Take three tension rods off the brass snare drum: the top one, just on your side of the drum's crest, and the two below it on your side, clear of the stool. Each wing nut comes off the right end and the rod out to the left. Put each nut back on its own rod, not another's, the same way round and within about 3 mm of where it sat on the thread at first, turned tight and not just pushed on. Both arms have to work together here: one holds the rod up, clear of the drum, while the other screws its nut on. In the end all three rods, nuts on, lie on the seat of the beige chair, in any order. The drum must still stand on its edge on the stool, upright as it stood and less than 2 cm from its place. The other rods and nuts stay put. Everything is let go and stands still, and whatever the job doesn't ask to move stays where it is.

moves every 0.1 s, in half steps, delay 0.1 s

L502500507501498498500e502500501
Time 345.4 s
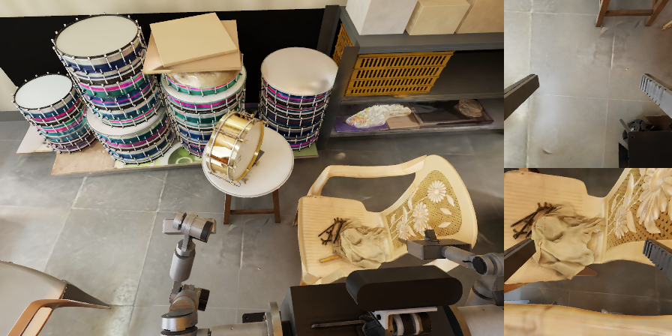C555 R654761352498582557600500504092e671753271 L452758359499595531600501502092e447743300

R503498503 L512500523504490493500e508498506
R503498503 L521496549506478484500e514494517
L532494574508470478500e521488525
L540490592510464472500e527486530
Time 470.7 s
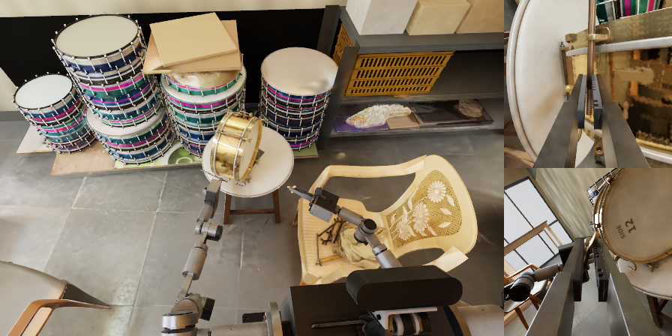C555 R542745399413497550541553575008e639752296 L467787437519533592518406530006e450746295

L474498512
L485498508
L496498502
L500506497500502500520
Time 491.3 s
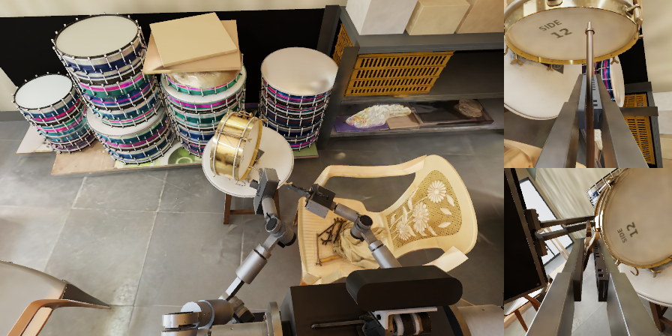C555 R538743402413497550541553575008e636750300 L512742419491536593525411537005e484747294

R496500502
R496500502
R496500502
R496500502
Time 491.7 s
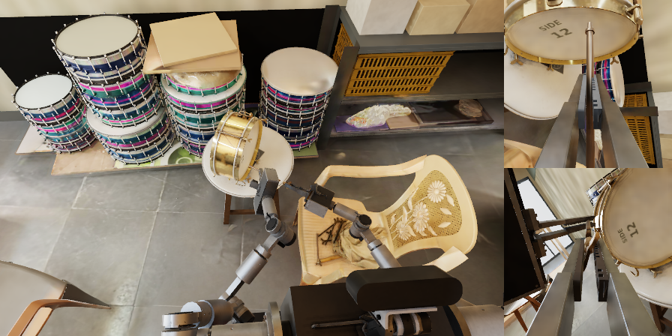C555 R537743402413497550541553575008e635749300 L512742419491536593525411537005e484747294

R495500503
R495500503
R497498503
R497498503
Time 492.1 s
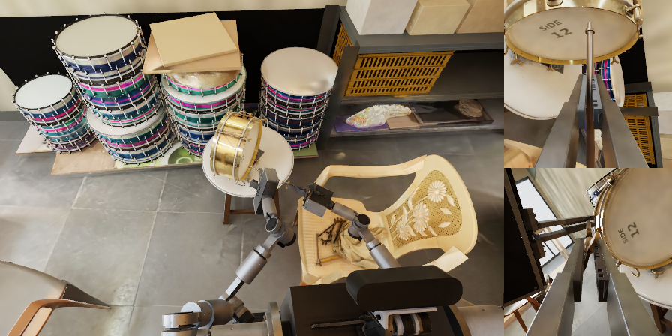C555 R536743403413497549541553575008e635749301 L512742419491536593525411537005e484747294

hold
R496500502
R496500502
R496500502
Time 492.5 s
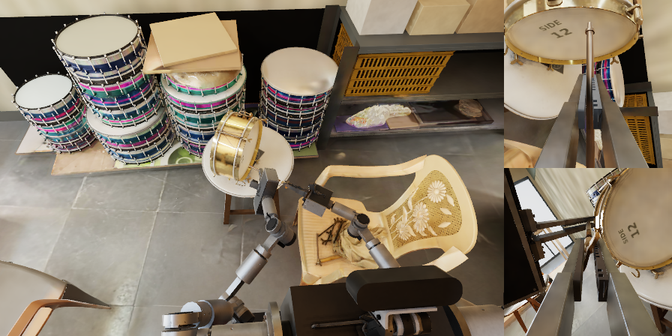C555 R535743403413497549541553575008e634749301 L512742419491536593525411537005e484747294

R496500502
R495500503
R495500503
R496500502
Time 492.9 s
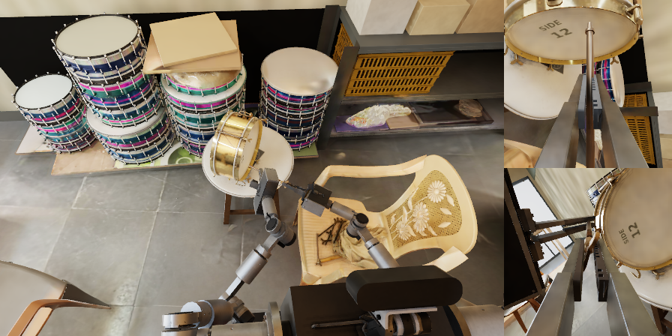C555 R534743403413497549541553575008e634748302 L512742419491536593525411537005e484747294

R496500502
hold
R497500503
R497500503
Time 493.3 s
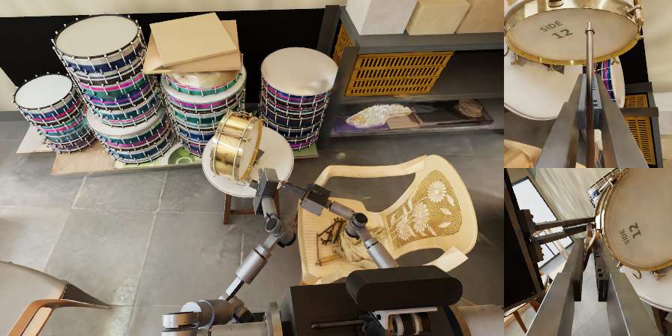C555 R534743404413497549540553575008e633748302 L512743418491536593525411537005e484747294

R496500502
R495500503
R495500503
R496500502
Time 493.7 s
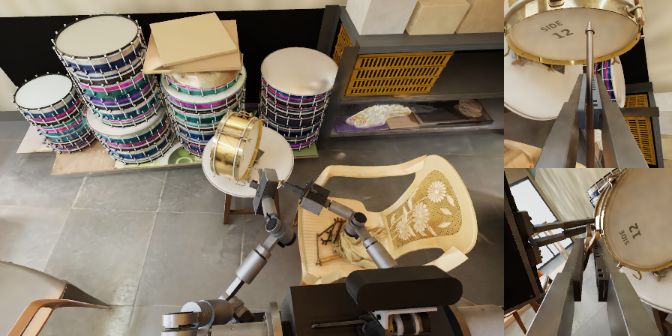C555 R533743404413497549541553575008e632748303 L512743418490536593525411537005e484747294

R496500502
R496500502
hold
R496500502
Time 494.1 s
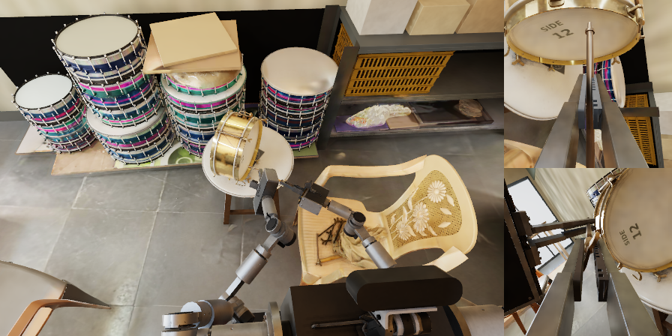C555 R532743405413497550541553575008e632747303 L512743418490536593525411538005e484747294

R496500502
R496500502
R495500503
R495500503
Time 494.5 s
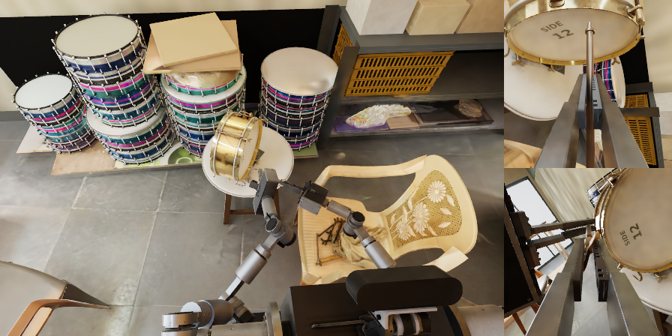C555 R532743405413497549541553575008e631747303 L511743419490536593526411537005e484747294

R496498502
R496498502
R500500500
R500500500
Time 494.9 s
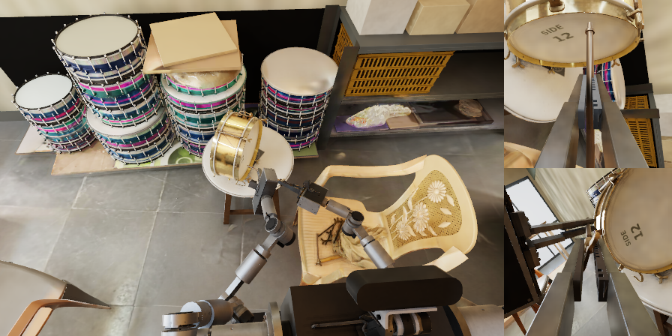C555 R531743406413497549540553575008e630747304 L511743419489536593526411537005e484747294

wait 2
R499500502
R496500502
R495500503
R495500503
R496500502
R499500502463498521492 L504500501
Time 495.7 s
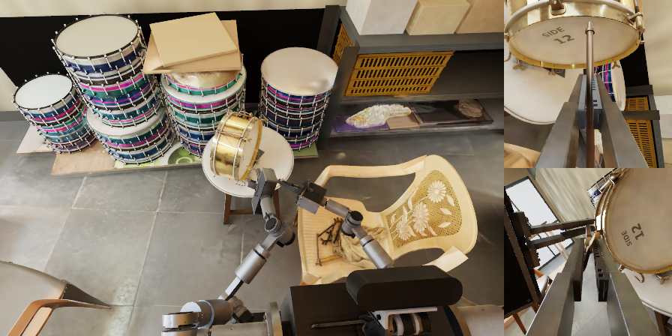C555 R530743406413497549540553575008e630746304 L510743419489536593525411538005e484747294

R499498502425498542492 L504500501
R500500503416498547492 L506500500
R502500501419498546492 L506500500
R500500500417498548492
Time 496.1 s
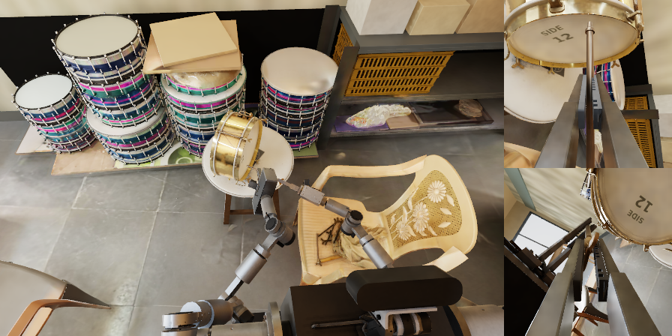C555 R530743406413497550517592535008e629746305 L510743419489536593525411537005e484747294

R500502500417498548492
R498500499417496548492
R500500500417496548492
R500500500417498548492
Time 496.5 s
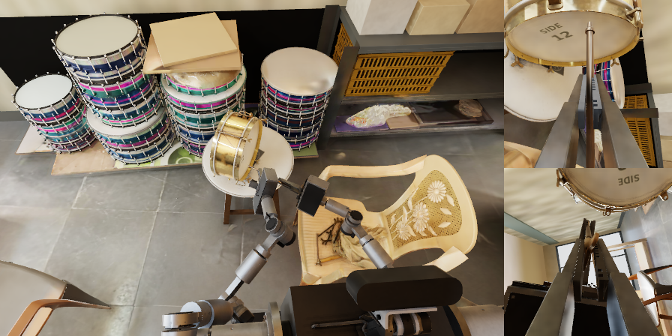C555 R530743407413497550481594472008e629746304 L511743419490536593525411537005e484747294

R500500500417498548492
R498500499417496548492
R498500499417496548492
R499500502415498548492
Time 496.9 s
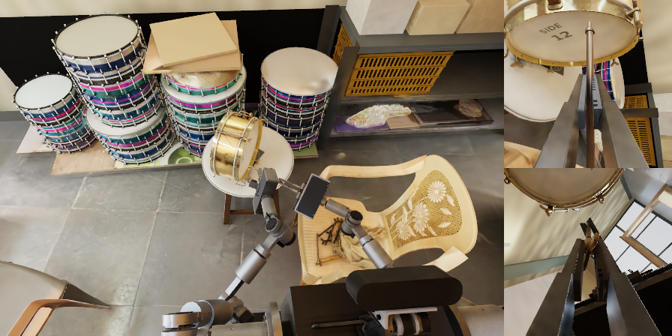C555 R530743407413498550455547424008e629746304 L511742419490536593526411537005e484747294

R499500502415498548492
R500500500416496550492
R500500500416496550492
R500500500415498548492
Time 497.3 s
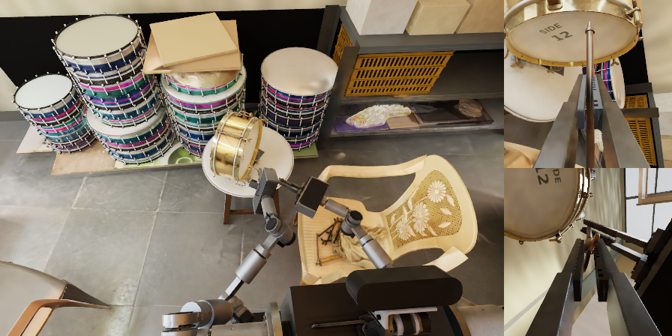C555 R530743406413498549453475416008e629746304 L511742419490536593526411537005e484747294

R500500500416498547492
R500500500417496548492
R500500500416496550492
R500500500453498528492
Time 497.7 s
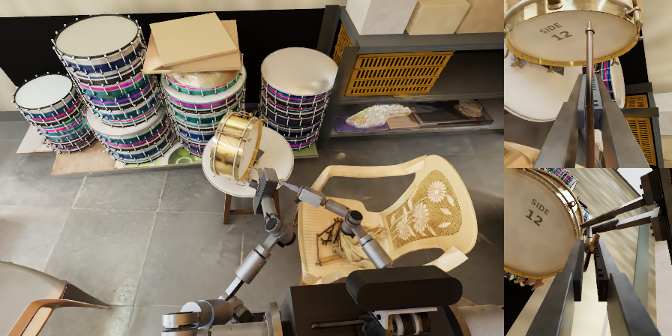C555 R530743406413498549475416452008e628746304 L511743419490536593526411537006e484747294

R500500500490500505492
hold
hold
R502500501
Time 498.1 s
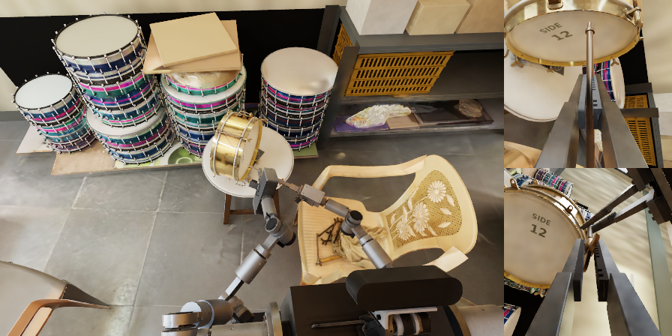C555 R530743406413498549482409463008e628746304 L511743419490536593525411537005e484747294

R503500500
R504500498
R505500497
R505500497
R504500498
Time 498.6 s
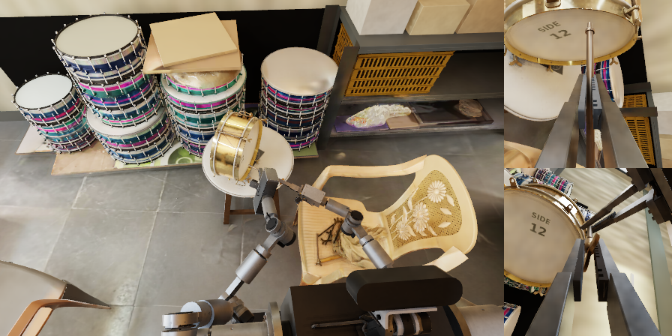C555 R530743406413498549481409463008e629746304 L512742419491535593525410537005e484746294

R504500498
R505500497
R505500497
hold
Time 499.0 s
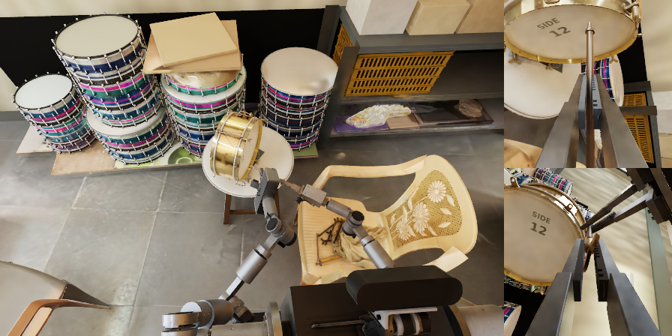C555 R531743406413498549482409463008e629746303 L513742419491536593525410537005e484746294

hold
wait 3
R501500498500500500536
R501500498500500500536
R500500500500500500528
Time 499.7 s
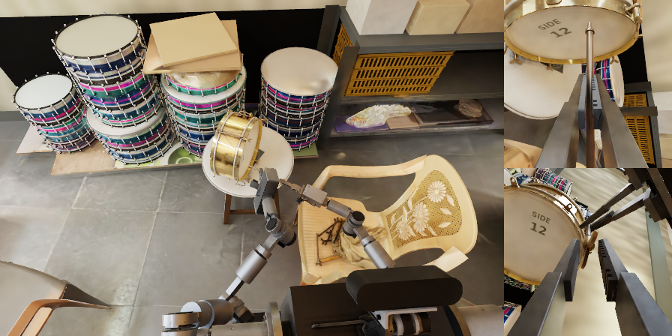C555 R532742406413498549482409463029e630747303 L512742419491536593525411537005e484746294

R500500500500500500514
hold
hold
hold
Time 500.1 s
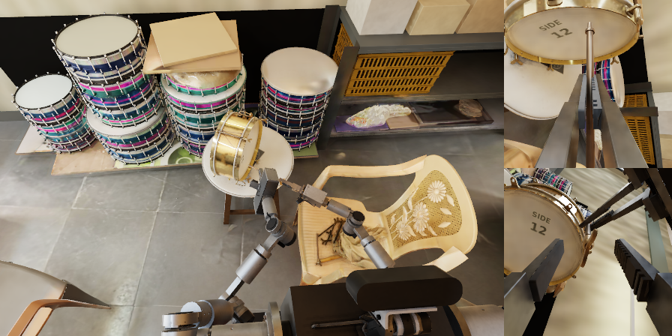C555 R532742406413498549482409463044e630747303 L512742419491536593525411537005e484746294

hold
R511500493
R520502488
R524504487
R522502487
R531470482515500492500
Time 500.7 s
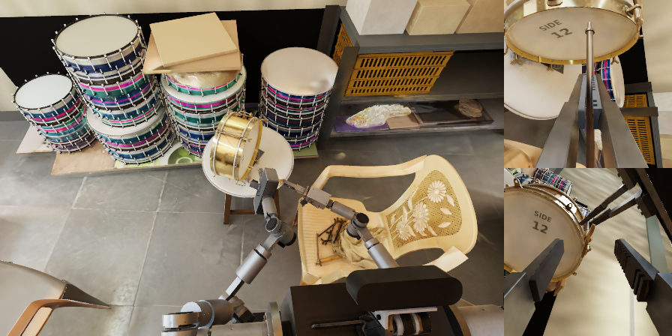C555 R536742403413497549482409463044e634749301 L512742419491536593525411537005e484746294

R543436477530502483500
R549428473534502479500
R549428473534502479500
R550428475535502480500
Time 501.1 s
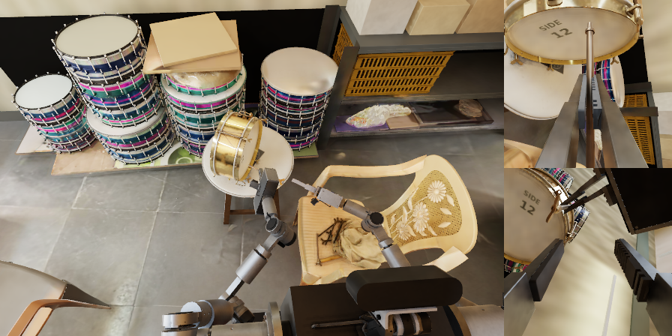C555 R544729398413497549472420446044e643751299 L512742419491536593525411537005e484746294

R549426473535502480500e533502499
R529458485519500487500e508500496
R510492498
hold
